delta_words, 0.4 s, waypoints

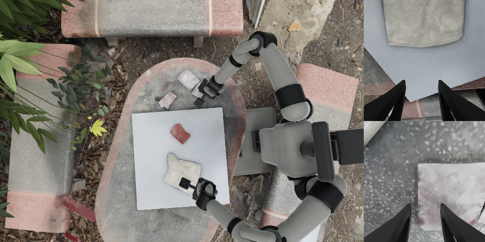R 139 1370 239, 0 100 0, -81 0 58, 35. L 94 1232 -245, 0 100 -1, 38 1 92, 41. Camera 1390, 0 100 6, 100 0 0

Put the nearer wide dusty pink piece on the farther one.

R right 1 down 1 tipaway 0 close 3 L down 1 away 2 tipaway 0 open 1
